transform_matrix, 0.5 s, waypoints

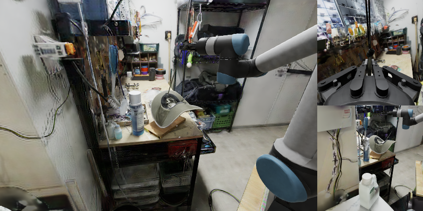R 614 -103 465, 99 -8 -8, -10 -96 -27, 9. Camera 152 552 511, 63 -64 -44, -71 -70 -1
matrix: 0.052 -0.102 0.993 0.614 -0.273 -0.958 -0.084 -0.103 0.961 -0.266 -0.078 0.465; gripper: 0.009

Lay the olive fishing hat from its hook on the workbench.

matrix: 0.009 -0.081 0.997 0.652 -0.370 -0.926 -0.072 -0.157 0.929 -0.368 -0.038 0.435; gripper: 0.000
